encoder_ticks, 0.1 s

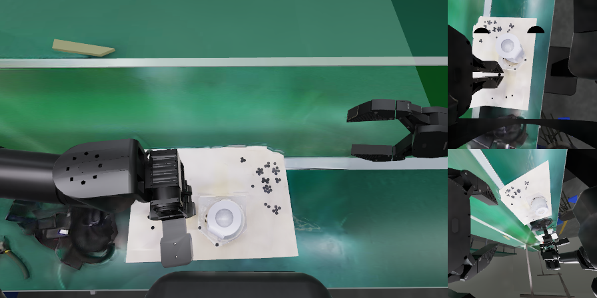R joints 23 -81 -26 -98 -13 -65 51, 370 -246 303, 23 83 -50, 27 44 86, 108. L joints -95 51 -97 -145 -2 13 -89, 229 103 152, -1 0 -100, -12 99 1, 9. Camera 153 2 762, 37 0 -93, 0 -100 0
2313,1123,1751,930,1902,1314,2630,108,968,2623,946,399,2020,2192,1040,9

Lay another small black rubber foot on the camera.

2313,1123,1751,930,1902,1314,2630,108,967,2508,965,392,2035,2303,1039,5
